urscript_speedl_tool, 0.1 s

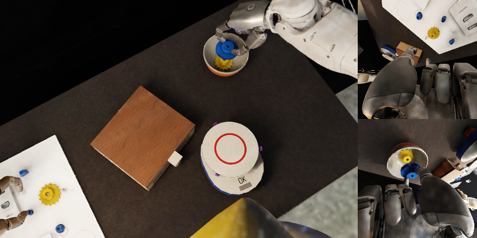R 135 857 474, -22 96 -16, 58 0 -81, 31, tips -44 -74 195, -41 -115 199, -22 -78 99, -2 -81 93, 16 -87 81. L -344 790 57, 31 95 8, -34 4 94, 43, tips -47 70 192, -45 126 198, -20 79 100, 0 81 94, 18 85 83. Camera 955, 0 95 30, 100 0 0

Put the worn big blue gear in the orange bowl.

speedl(in_tool([0.016, 0.000, 0.052, 0.00, 0.00, 0.00]), a=5) # right
rq_move(255) # right
set_thumb([0.000, 0.000, 0.000]) # right
set_index([0.000, 0.000, 0.000]) # right
set_middle([0.000, 0.000, 0.000]) # right
set_ring([0.000, 0.000, 0.000]) # right
set_little([0.000, 0.000, 0.000]) # right
speedl(in_tool([0.000, 0.000, 0.000, 0.00, 0.00, 0.00]), a=5) # left
rq_move(137) # left
set_thumb([0.000, 0.000, 0.000]) # left
set_index([0.000, 0.000, 0.000]) # left
set_middle([0.000, 0.000, 0.000]) # left
set_ring([0.000, 0.000, 0.000]) # left
set_little([0.000, 0.000, 0.000]) # left
